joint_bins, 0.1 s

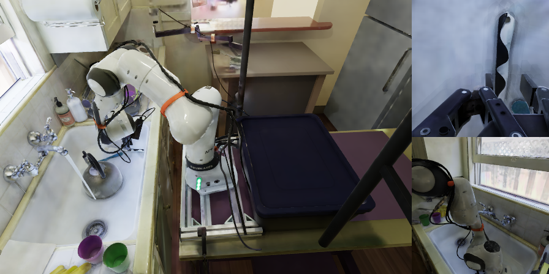R joints -25 58 -12 -112 29 176 -54, 413 -392 -127, 0 -16 -99, 9 98 -16, 39. Camera 4 626 862, -4 -74 -67, -100 5 0

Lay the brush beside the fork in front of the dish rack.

127 130 129 130 128 128 128 113
